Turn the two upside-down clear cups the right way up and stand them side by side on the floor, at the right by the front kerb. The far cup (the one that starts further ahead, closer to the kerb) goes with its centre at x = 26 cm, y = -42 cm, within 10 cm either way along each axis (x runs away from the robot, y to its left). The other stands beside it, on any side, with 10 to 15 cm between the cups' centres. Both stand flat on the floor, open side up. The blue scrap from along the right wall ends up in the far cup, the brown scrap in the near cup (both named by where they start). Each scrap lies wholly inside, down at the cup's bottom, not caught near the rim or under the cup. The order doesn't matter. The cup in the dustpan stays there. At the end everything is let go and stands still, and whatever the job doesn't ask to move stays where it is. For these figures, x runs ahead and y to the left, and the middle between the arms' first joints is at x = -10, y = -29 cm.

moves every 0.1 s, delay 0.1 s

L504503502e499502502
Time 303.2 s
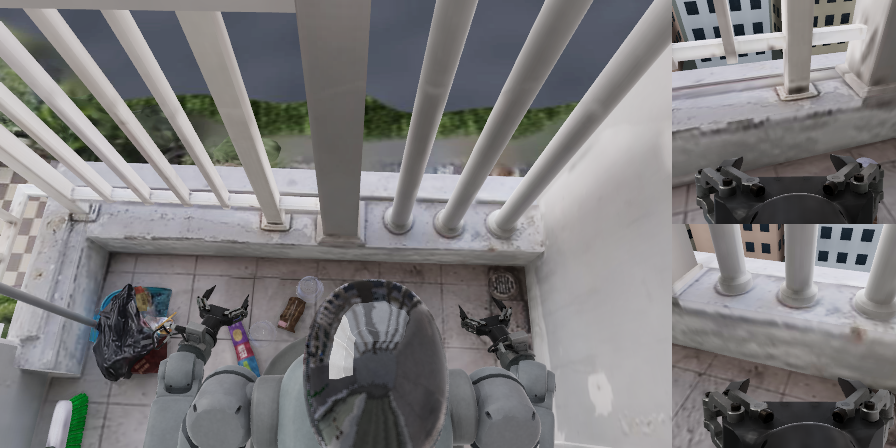C568 R592833326481562576597500524097e579756187 L422826333519558579597502475097e415746190

L515510506499502498500e496508509
L531520511497505496500e492516518
L544529515496507495500e489522527
L555534516495509496500e486525535
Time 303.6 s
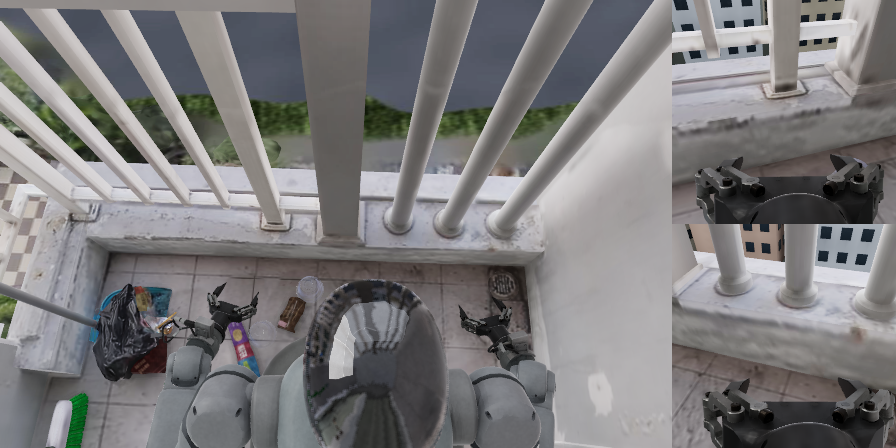C568 R592833326481562576597500524097e579756187 L431832336525559577596498471097e413750196

L560539514493512497500e484526542
L562541512493514499500e483525548
L556543508492515502500e483522551
L547544502492515505500e484517552
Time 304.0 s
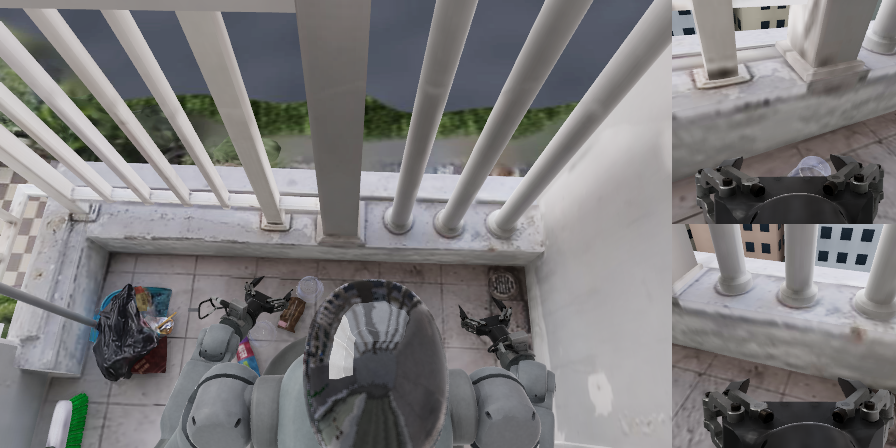C568 R592833326481562576597500524097e579756187 L455847343540565565589491455097e406760213

L534542500493514508500e484512551
L522541497493513510500e485507548
L510536497495512510500e487503543
L500530497496510510500e489500535
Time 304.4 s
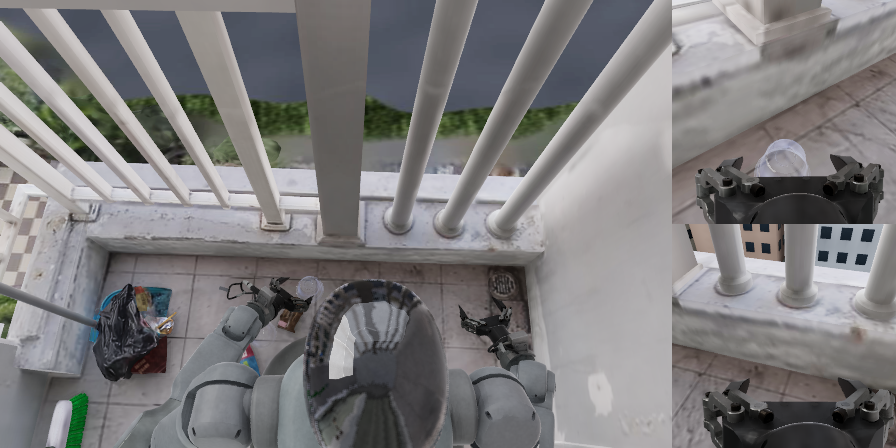C568 R592833326481562576597500524097e579756187 L468863343543575550579495439097e399765232

L494524497497507509500e492499526
L495513499498504505500e495499515
L497506499e498499506
L499502500
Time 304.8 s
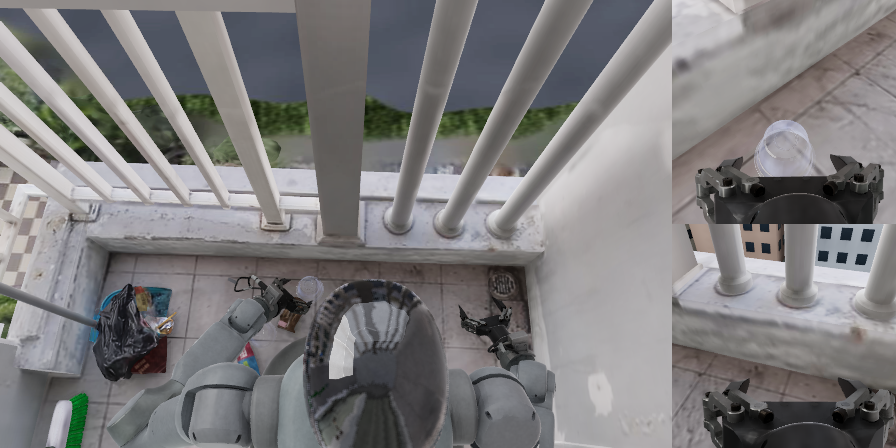C568 R592833326481562576597500524097e579756187 L467871342540581544574500433097e396765242

hold
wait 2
R493496501502497500500 L502505502
R486493502505494501500 L505510504
R481491501506492501492e519489497 L507513505
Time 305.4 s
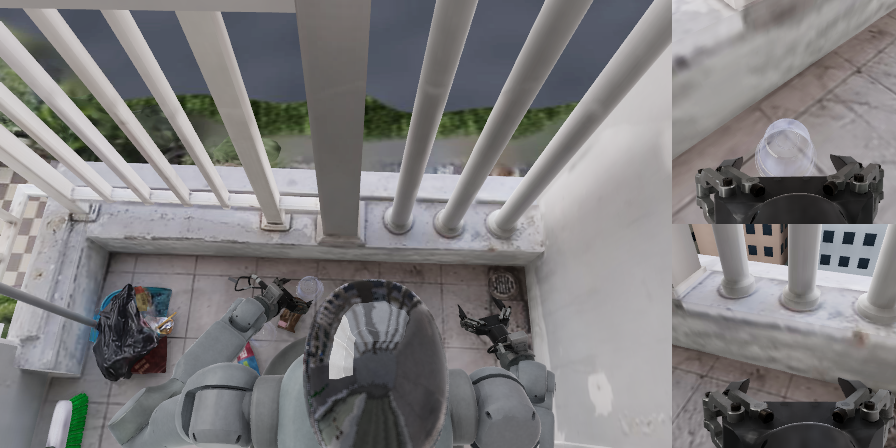C568 R591832326479560577596500527097e580755187 L468872343540581543574500433097e397766243

R480491501506491501492e523487497 L506513505
R477492501506489501490 L506513506500500501495
R477491501506490501494 L506513506500500501495
R479491500506491501493 L506512506500500500494
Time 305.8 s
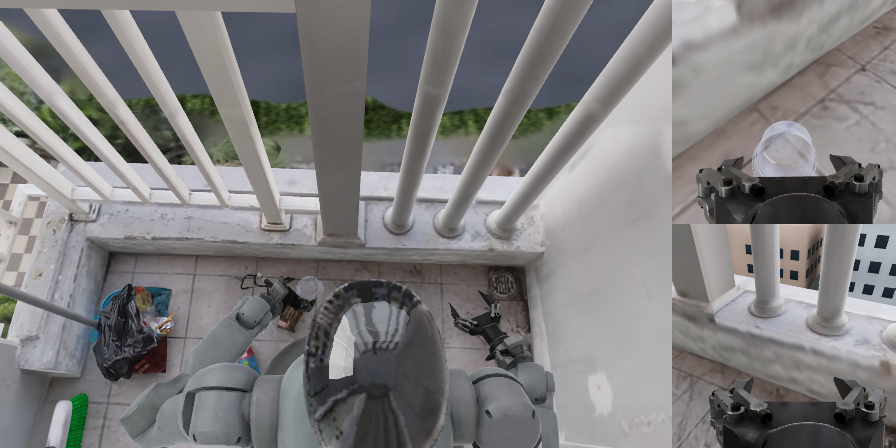C568 R582827327467551579592498539088e586752186 L470877345540581543574500433094e401769245

R478491501506490501495e514496503 L505513506
R479492501506490501492e516497504 L504510504500500500465
R478491501506490501494 L502506502500500500466
R478491501506491502492 L500503501500500500477
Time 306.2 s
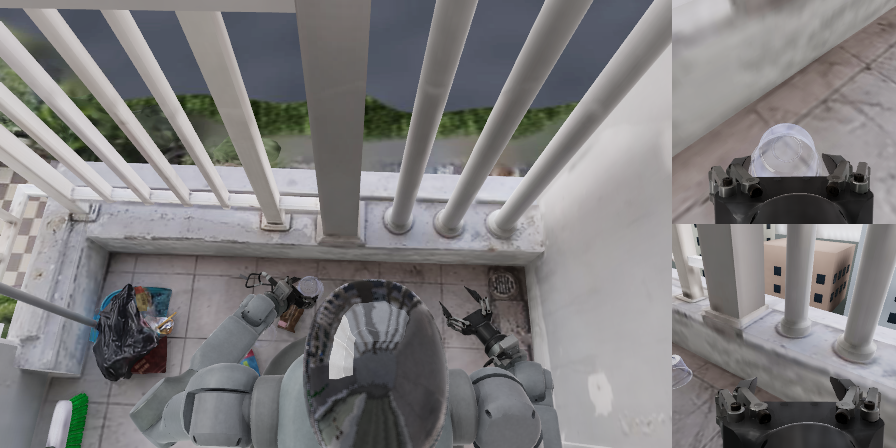C568 R573822328455543578586495551080e590751188 L472881347540581543574500433076e404772248

R478490502507491502495 L500502500500500500485
R479490502507490501493 L500499499500500500486
R479490503507490501495 L500497499500500501486
R479490503507491501492 L500487499
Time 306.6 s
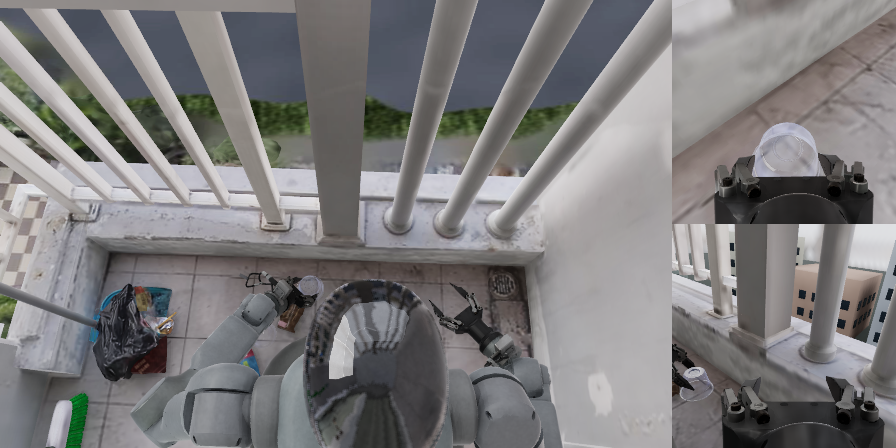C568 R564817328444534576578491562072e593753190 L472881348540581543574500433072e404771248

R479491502506491501494 L500477500e486490499
R481492502506491501492 L503467501500500497490e483487498
R483492502505492501495 L507463500499500494490
R486495501504494501500 L507466499499499494490
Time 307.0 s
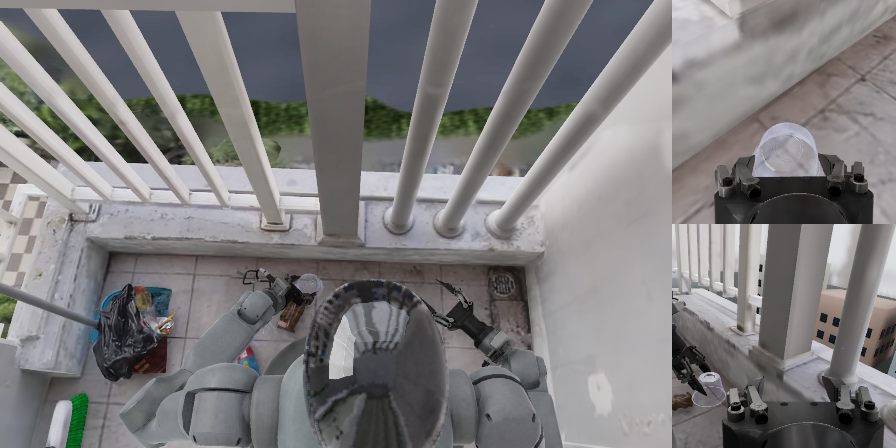C568 R555813329434526571570486570064e596755194 L473872347541581543574498433072e399768247

R483492502505493501495 L510468499497498490490
R480491502506491501495 L515468498495497484490
R479489502507490501492 L514468500495496483490
R479490502507491501495 L513469499494496483490e491491499
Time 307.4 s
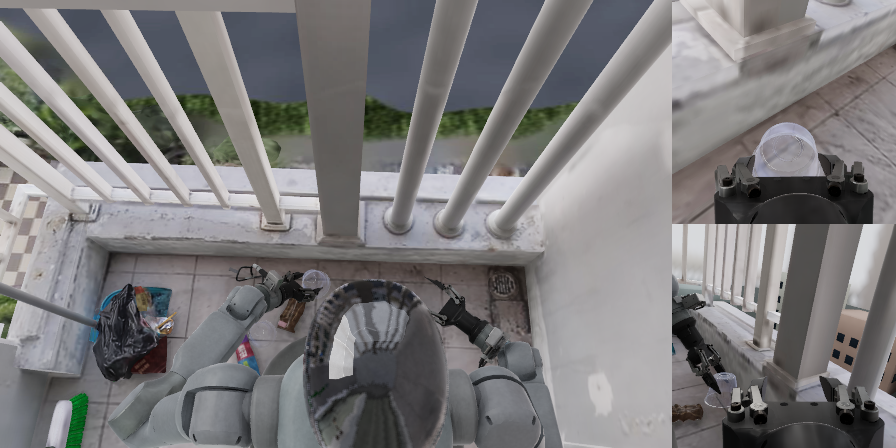C568 R548809330426519565562481576058e598758198 L478859347554574540575480436071e396765245

R479490502507491501493 L514469498494497483490e491491500
R478491502507490501495 L513469499495497484490
R480491502506491501493 L515469499495496483490
R481491502506492501495 L514470498494496483490
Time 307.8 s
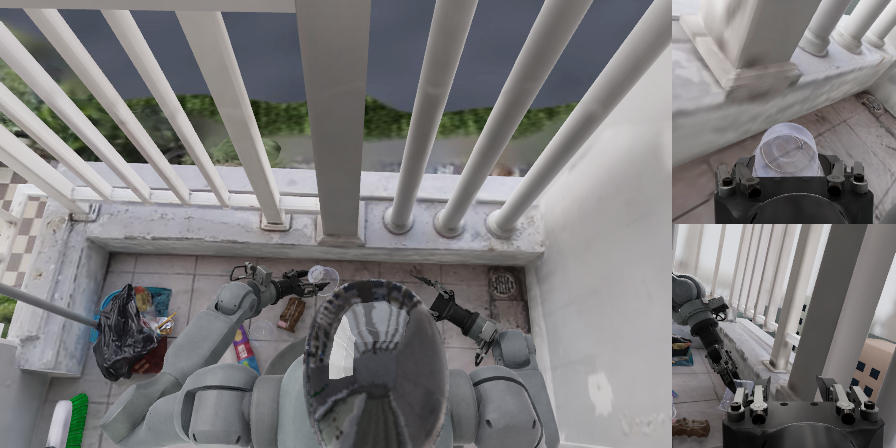C568 R539804331418511556552474581050e600762204 L484846346569562537570457443071e394763244

R483492501505492501494 L514470499494496483490e497497498
R484493501505493501500 L513470499494496483490e497496499
R486494501505493501495e495511512 L513471497494497484490
R486495501504494500500e493512512 L513471497494497484490
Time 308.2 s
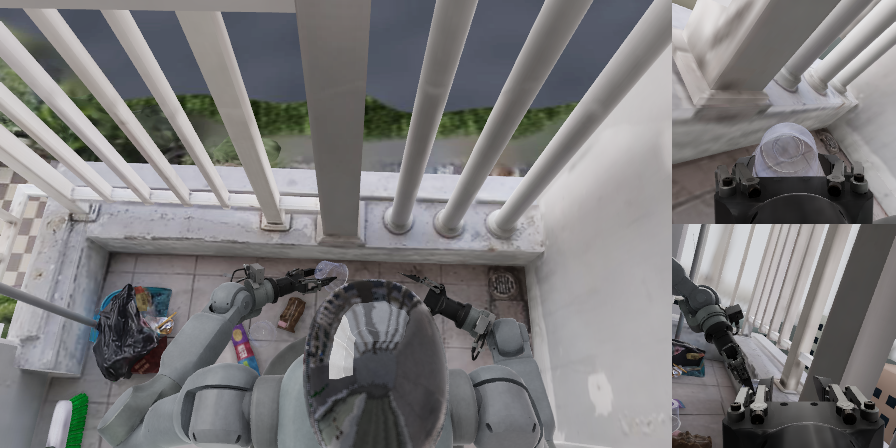C568 R532801331412506547543468584044e601766210 L491833345581545537558435451071e393762242

R488494504504496501495 L514471498494496483490
R488494501504495501500 L514471498494496483490
R490495501503495501500 L513471497494496483490e501500497
R490495501503496501500 L513470498494496483490e500500498
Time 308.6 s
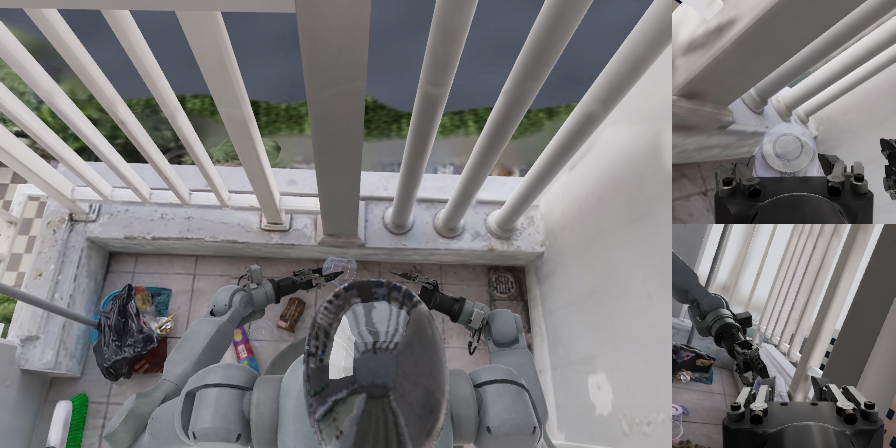C568 R527798331409502541537464585039e599769214 L497819345588526539542418460071e396764240

R491496501503496500500e493508508 L515472496494497483490
R492497500502496500500e491509507 L516471496494497483490
R494496503502497501495 L514472497494497483490
R494497502502498501495 L512472498495497485490e504502497
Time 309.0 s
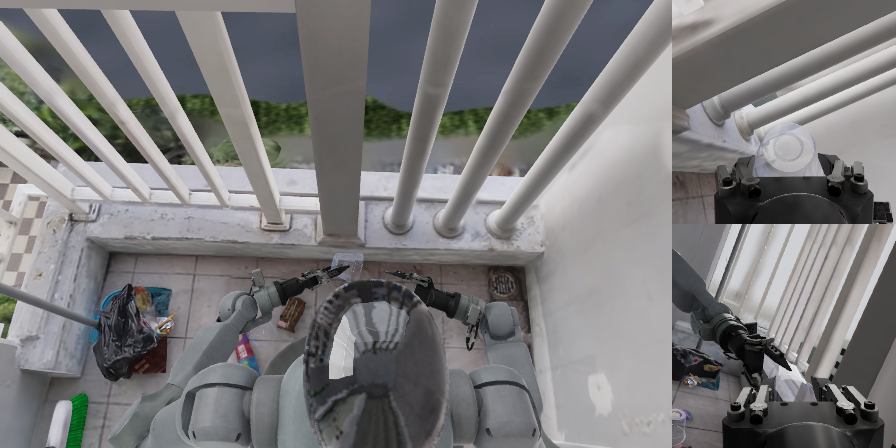C568 R524796331406500535532461586038e598772217 L503807344591507542521407469071e398765238

R495498501 L508482498496497490490e498499500
R497500500 L508486497497499492490
Re491505500 L508486498497499492490
Re489505500 L507487498497499493490
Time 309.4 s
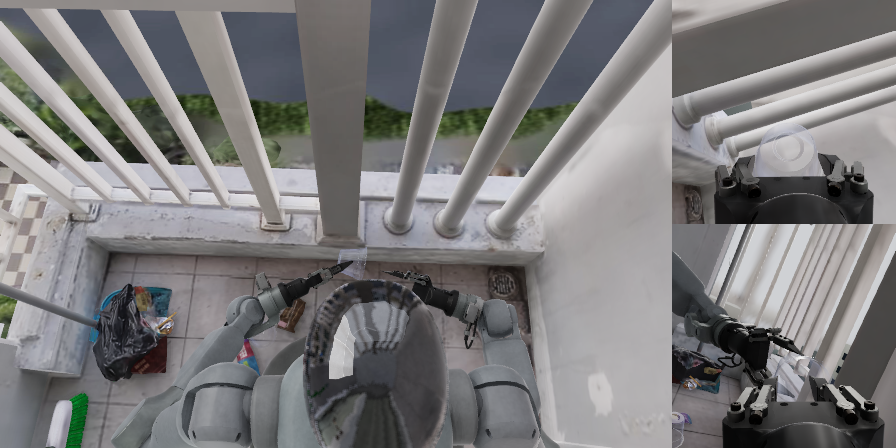C568 R522796331406499534531460586035e597773218 L506799344589495545507404474071e399766237

R501499502 L506489497498499494490
L505491498499499495490e497498502
L504493499499499496490e495497504
L504493498499500497490
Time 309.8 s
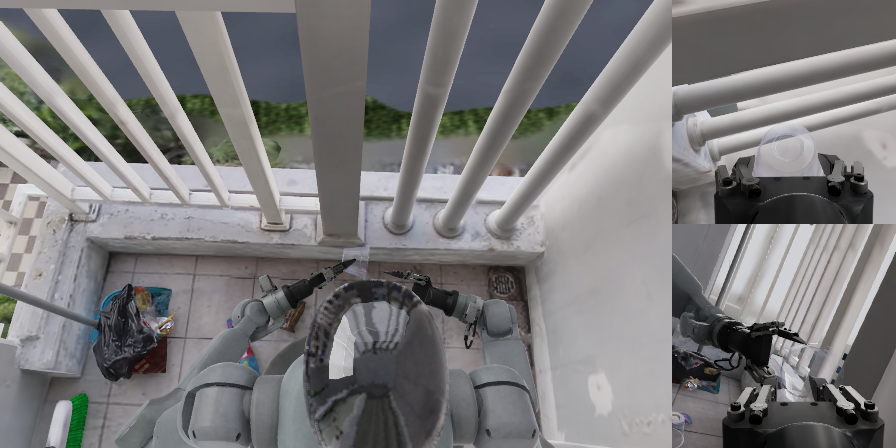C568 R522796332406499534531460586035e595774218 L508795344588489547500403477071e400767236

L504492499499499496490
Re494503501 L503492499499499496490
Re494503501 L503494498499500497490
L502496499
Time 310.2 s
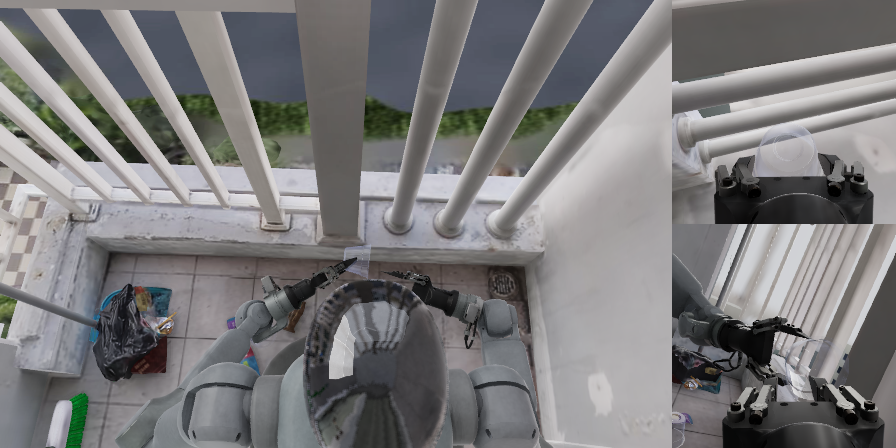C568 R522796332406499534531460586035e594774218 L509793344587486548496402478071e401767237

L501498499
L501498499
hold
hold
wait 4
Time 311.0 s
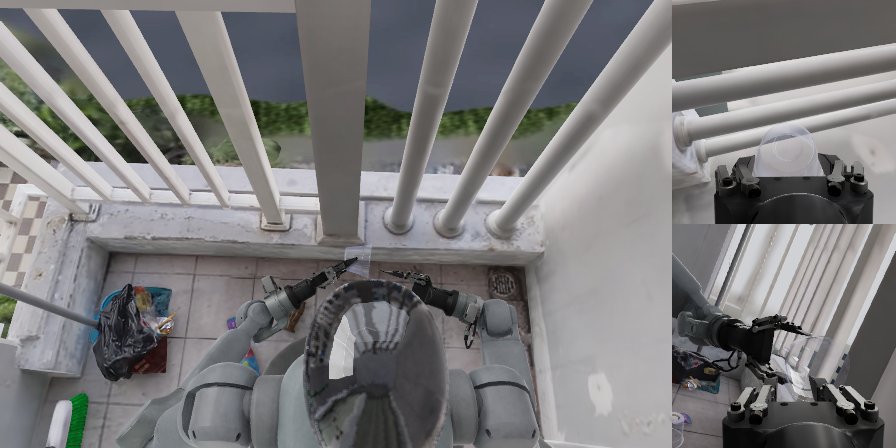C568 R522796332406499534531460586035e593775218 L509792343587485547495403478071e401767236

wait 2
R490499503
R479499507
R472496506
R470496504
R477497502501499501465
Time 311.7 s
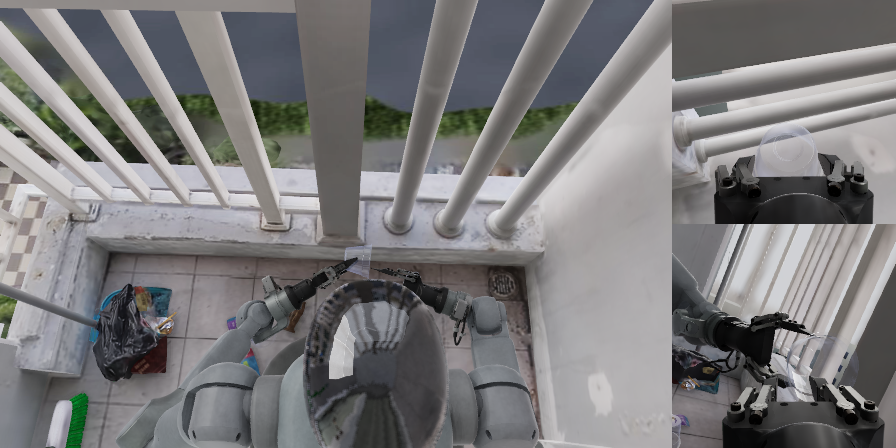C568 R515797334406500534531460586035e589777219 L510792343587485547495402478071e401767237

R485496501501499501465 Le495497505
R493498501500500500477 Le495497505
R497498501e505499500
R499498500e506498500
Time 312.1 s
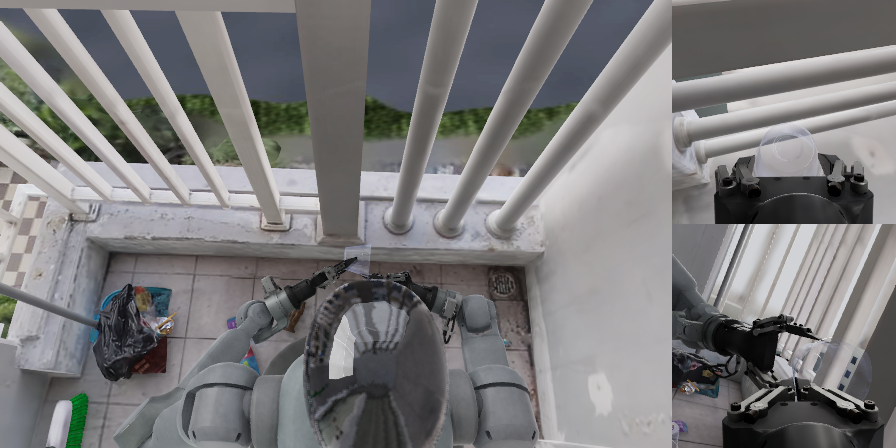C568 R510796334406500534531460586002e586778220 L509792344586484548494402479071e400767237

R499498499 L501501498
R499498499 L501501498500500500521
R499498499 L500501499500500500521
R509498498 L490501501500500500516
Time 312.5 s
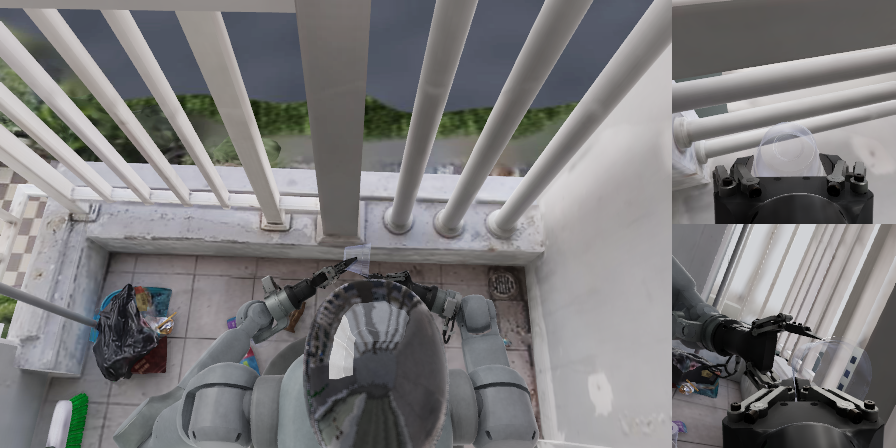C568 R510796335406500534531460586002e588778220 L509792343587485548494402479081e399766237

R519498496 L479500504
R521509497501499495499 L468506505500500502500
R517518498501497490499 L464510504501500504500
R512515500501497491499 L469509504501500505500e481483507
